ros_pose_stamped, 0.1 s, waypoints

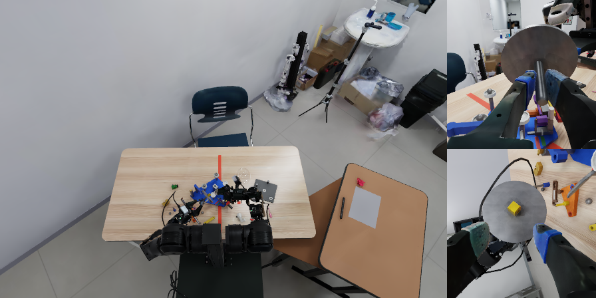R 263 6 217, 17 90 -40, -8 -39 -92, 41. L 242 83 188, 58 -76 30, -79 -61 -4, 10. Camera -172 -30 1359, 53 0 -85, -1 -100 -1
right_pose: {position: {x: 0.2631, y: 0.0064, z: 0.2166}, orientation: {x: -0.833, y: 0.079, z: -0.049, w: 0.545}}
right_gripper: {position: 0.0409}
left_pose: {position: {x: 0.2420, y: 0.0830, z: 0.1883}, orientation: {x: 0.527, y: -0.274, z: 0.728, w: 0.343}}
left_gripper: {position: 0.0100}

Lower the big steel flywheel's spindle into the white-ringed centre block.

right_pose: {position: {x: 0.2631, y: 0.0064, z: 0.2166}, orientation: {x: -0.831, y: 0.082, z: -0.052, w: 0.547}}
right_gripper: {position: 0.0399}
left_pose: {position: {x: 0.2416, y: 0.0823, z: 0.1890}, orientation: {x: 0.511, y: -0.301, z: 0.742, w: 0.313}}
left_gripper: {position: 0.0000}
